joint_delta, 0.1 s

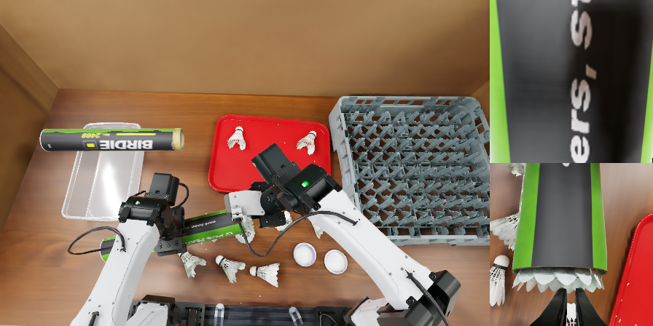R joints 40 98 92 -68 -20 -60, 244 34 214, -4 43 -90, 98 20 6, 8. L joints -2 75 54 -69 3 -104, 200 228 123, -1 -5 -100, 98 18 -2, 67. Camera 75 54 891, 41 0 -91, 3 -100 1

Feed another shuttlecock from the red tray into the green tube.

R527534487517505540501 L500500500500500500459
